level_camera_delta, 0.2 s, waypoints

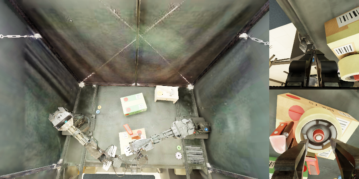R 5 966 6, 0 100 -1, -87 -1 -50, 42. L -121 1015 -77, 46 87 -19, 37 0 93, 0. Camera 1137, 1 90 44, 100 -1 0

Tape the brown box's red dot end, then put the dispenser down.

R500510500500500500494
